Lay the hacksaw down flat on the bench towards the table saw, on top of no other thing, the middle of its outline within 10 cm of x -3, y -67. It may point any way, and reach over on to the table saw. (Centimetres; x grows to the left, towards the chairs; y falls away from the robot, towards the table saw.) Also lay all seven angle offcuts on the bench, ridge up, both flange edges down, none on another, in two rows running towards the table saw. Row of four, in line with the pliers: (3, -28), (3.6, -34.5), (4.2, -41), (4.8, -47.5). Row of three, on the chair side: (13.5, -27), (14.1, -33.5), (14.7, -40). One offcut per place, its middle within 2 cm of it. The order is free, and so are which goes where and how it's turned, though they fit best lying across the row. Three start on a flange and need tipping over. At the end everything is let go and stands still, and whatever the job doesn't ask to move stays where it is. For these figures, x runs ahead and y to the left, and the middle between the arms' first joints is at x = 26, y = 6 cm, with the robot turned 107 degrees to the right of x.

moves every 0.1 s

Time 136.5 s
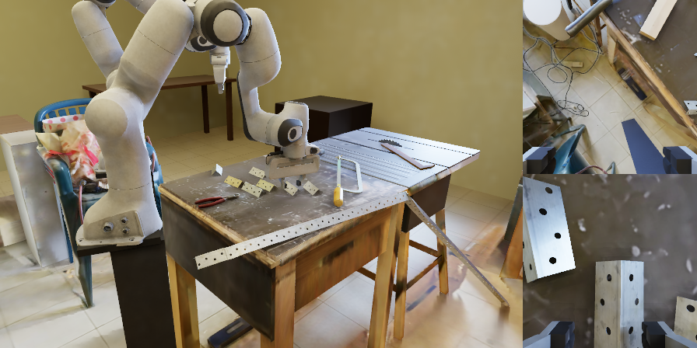C521 R526621545498600501590502543047e471486489 L455556663501600500505500400076e356459612

R509512503
R508512503
R507512502
R505510502
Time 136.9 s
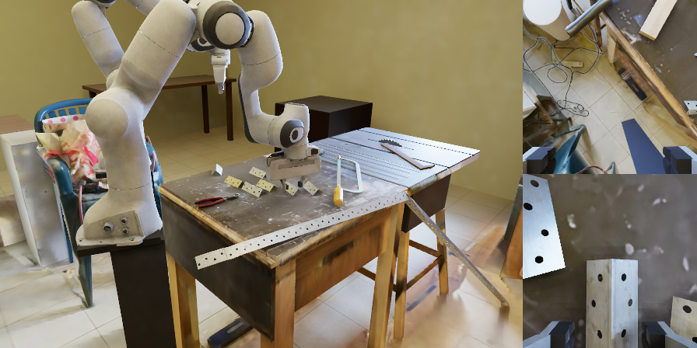C521 R527623546499600500591501543047e472488490 L455556663501600500505500400076e356459612

R503506501
R502502501
hold
R500496500
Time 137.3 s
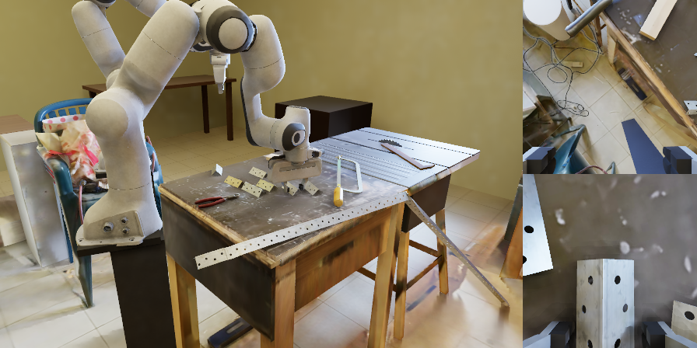C521 R528625546499600500591501542047e474490490 L455556663501600500505500400076e356459613

R499496499
R498496499
R498497499
R498497499
R498497498
R498497498
R498497498
R498497498
R498497498
R498497498
R497498498
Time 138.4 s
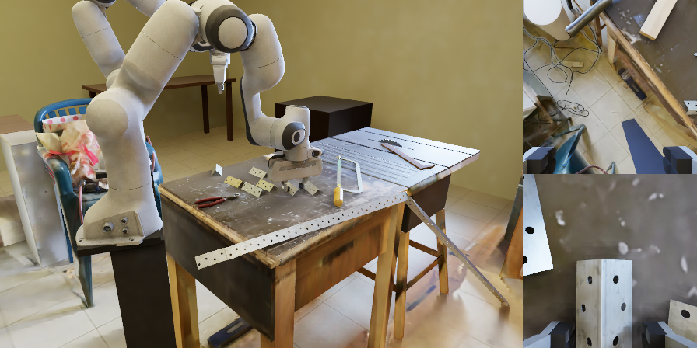C521 R528624546500600500590500543047e473489490 L455556663501600500505500400076e356459613

R498499499
hold
hold
hold
hold
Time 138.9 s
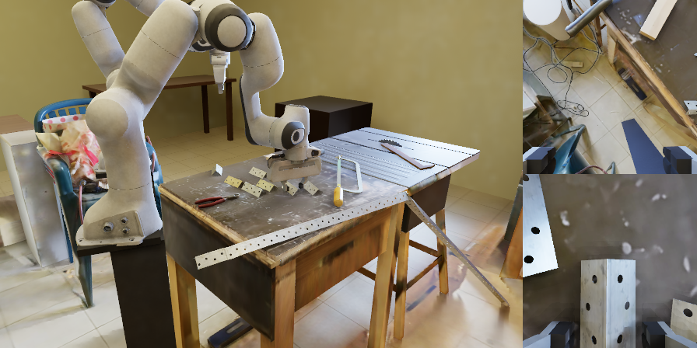C521 R528624546500600499590501543047e473489490 L455556663501600500505500400076e356459613

R500500500501500500481
R500502500501500500481
R500502500501500500492
R499501500501500500505
